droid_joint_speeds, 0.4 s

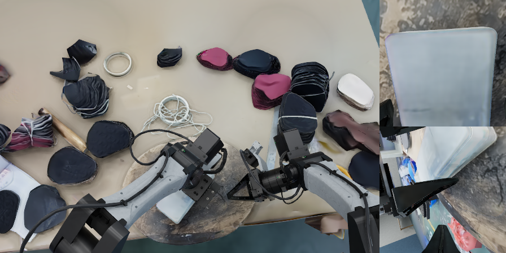R joints 11 90 42 -35 -62 9, 216 -89 98, -10 88 -47, 4 -47 -88, 0. L joints -46 110 78 -51 0 -3, 263 11 57, 9 -8 -99, -68 -73 0, 98. Camera 4 36 1017, 40 -3 -91, -8 -100 0

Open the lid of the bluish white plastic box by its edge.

[0.00, 0.00, 0.00, 0.00, 0.00, 0.00, 1.00, 0.00, 0.00, 0.00, 0.00, 0.00, 0.00, 0.24]
